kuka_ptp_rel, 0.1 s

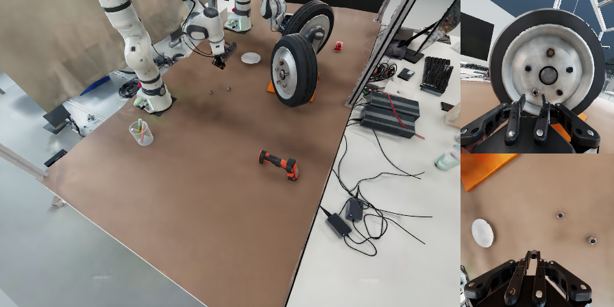R joints 40 -5 20 -158 40 162 33, 214 -149 102, -4 27 -96, -15 -95 -26, 20. L joints -8 23 -5 -152 -157 95 164, 532 308 139, 83 -56 0, -54 -79 29, 42. Camera 853 -1130 863, -29 48 -83, 87 50 -2

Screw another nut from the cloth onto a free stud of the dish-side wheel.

R: PTP_REL {A1 1.83, A2 -0.99, A3 -2.69, A4 0.67, A5 7.18, A6 -0.91, A7 -7.74}
R: GRIP(0.0)
L: PTP_REL {A1 -0.05, A2 -0.44, A3 1.48, A4 -0.54, A5 3.23, A6 -0.30, A7 -3.23}
L: GRIP(41.8)
